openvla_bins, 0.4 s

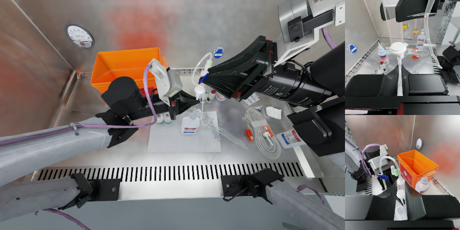R 78 -90 268, -94 -34 9, 35 -84 43, 17. L 72 -45 365, 97 -24 3, 23 89 -38, 5. Camera 559, 0 -44 -90

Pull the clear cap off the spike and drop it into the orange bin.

128 127 131 128 128 128 0 127 127 126 132 132 126 2
